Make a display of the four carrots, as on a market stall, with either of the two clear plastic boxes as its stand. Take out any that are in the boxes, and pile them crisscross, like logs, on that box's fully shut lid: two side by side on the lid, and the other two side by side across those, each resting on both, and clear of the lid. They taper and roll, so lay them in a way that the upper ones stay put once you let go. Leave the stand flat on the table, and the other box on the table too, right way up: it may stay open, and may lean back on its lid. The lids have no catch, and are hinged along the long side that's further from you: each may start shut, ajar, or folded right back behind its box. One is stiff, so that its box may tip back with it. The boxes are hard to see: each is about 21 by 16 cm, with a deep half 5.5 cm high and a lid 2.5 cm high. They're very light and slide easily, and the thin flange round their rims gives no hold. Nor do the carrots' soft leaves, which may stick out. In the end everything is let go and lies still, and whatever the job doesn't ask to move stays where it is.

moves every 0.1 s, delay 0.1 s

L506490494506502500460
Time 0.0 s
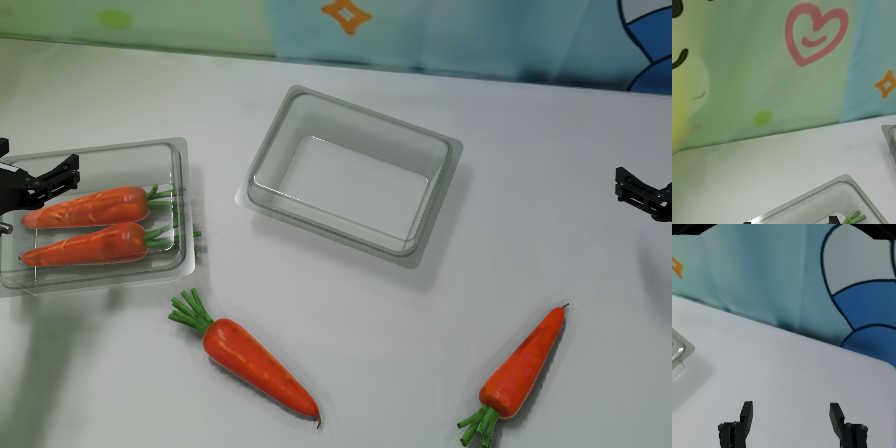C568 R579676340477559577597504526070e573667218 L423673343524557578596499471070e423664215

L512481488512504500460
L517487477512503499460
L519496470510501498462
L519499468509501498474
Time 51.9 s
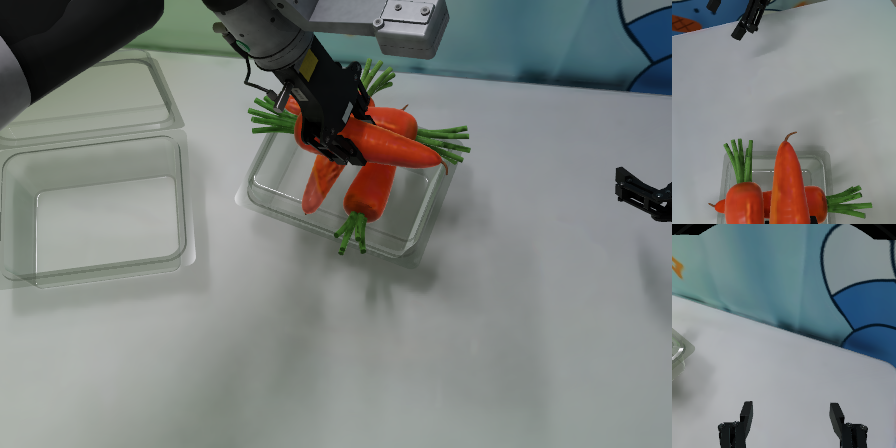C568 R579676340477559577597504526070e573667218 L506668342547587485465502406032e422592292

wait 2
L500509500
L500516500
L499514499
L499511500
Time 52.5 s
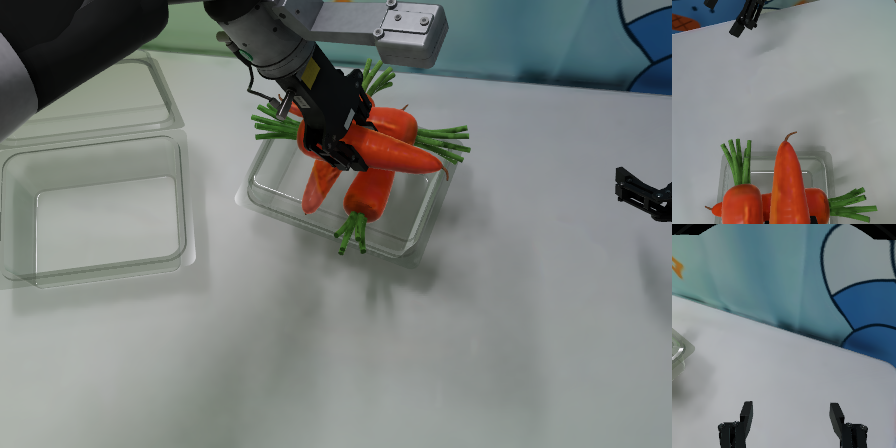C568 R579676340477559577597504526070e573667218 L506672342547587485465502406032e423593292

L499511501
L499509500
L499508500
L499508501
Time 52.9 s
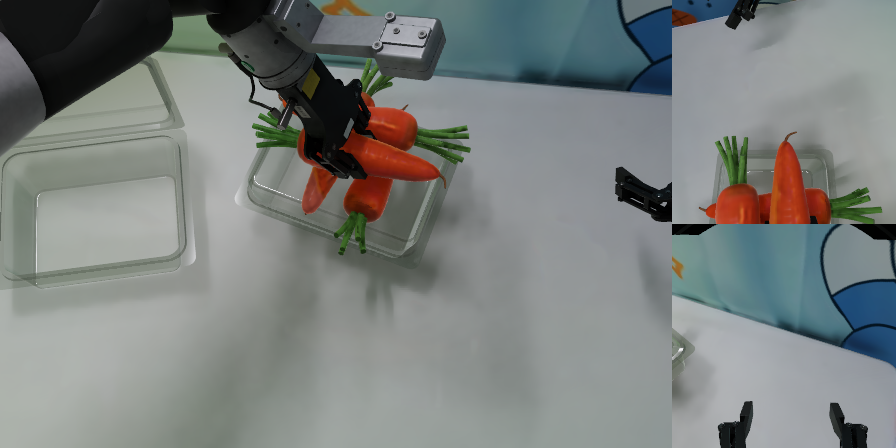C568 R579676340477559577597504526070e573667218 L506675342547587485465502406032e423595293

L498509500e503497501
L499508500e504497501
L498505503
L499503504
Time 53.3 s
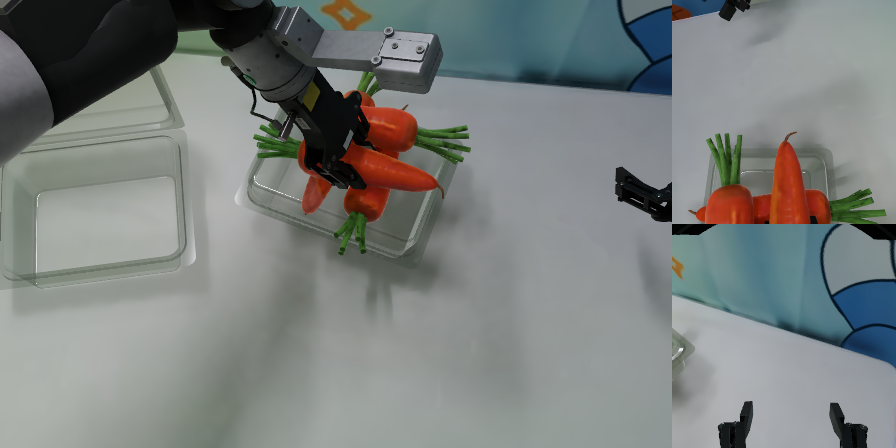C568 R579676340477559577597504526070e573667218 L506679342547587484465502406032e424595293

L499503502
L499502501501500501520
L499501501501500501520
L499501500500500500513
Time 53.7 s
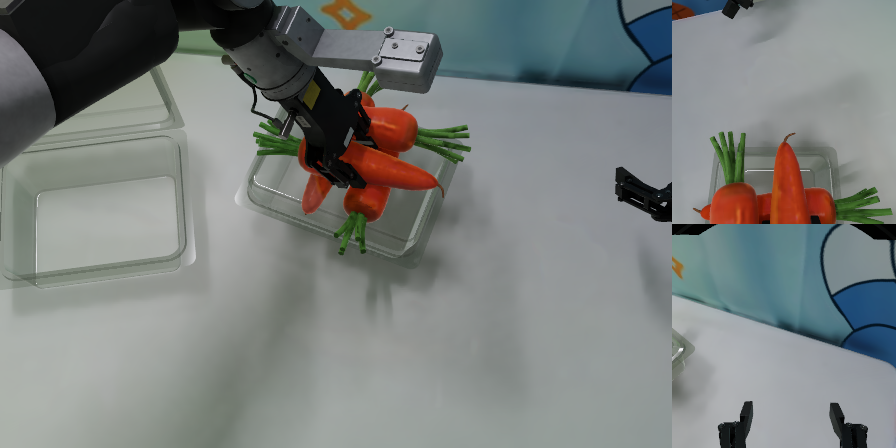C568 R579676340477559577597504526070e573667218 L506679342547587485466503406048e425595293

hold
hold
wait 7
L496490501
L493479502
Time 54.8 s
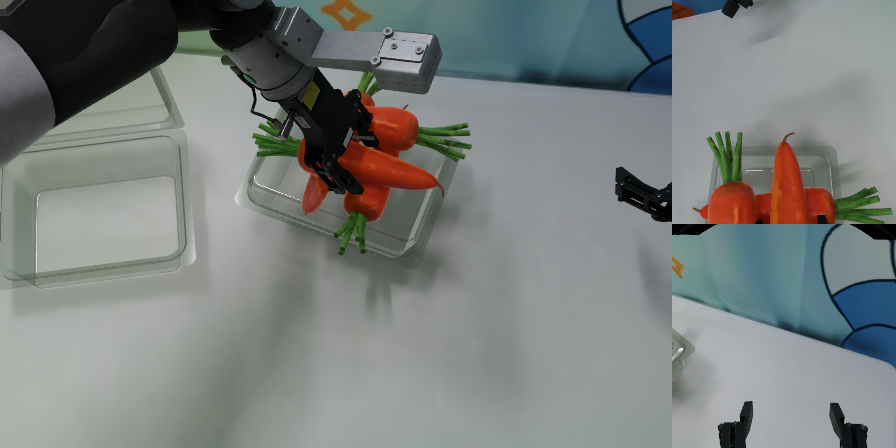C568 R579676340477559577597504526070e573667218 L505679342547587484465502406050e424594293

L489467504501500501500
L485462504501499501500
L472462504501497500500
L460463503502496500500
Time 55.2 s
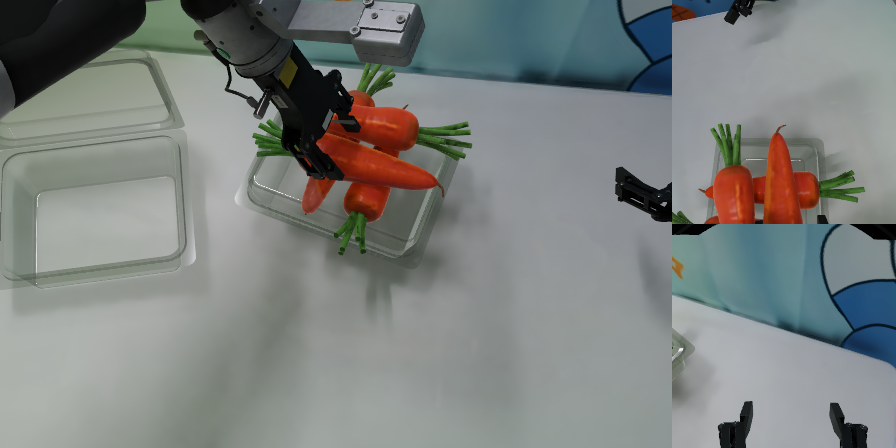C568 R579676340477559577597504526070e573667218 L498668342546588484467500406050e418589290

L463470504504495499521
L471478503504496499521
L485488501502498499513
L496493502
